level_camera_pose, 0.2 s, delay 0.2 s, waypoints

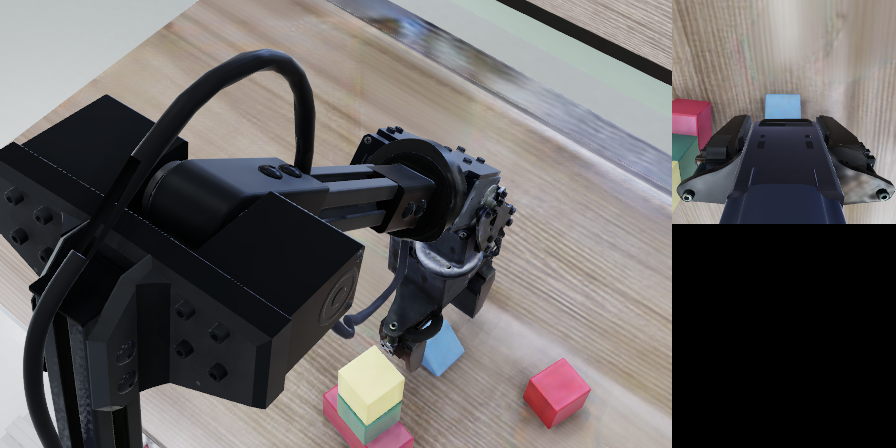R 68 570 316, 1 100 1, 71 -2 71, 50. Camera 603, 0 82 57, 100 0 0
R517642329501600501571498571050

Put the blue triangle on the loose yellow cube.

R517644329501600501571499570051
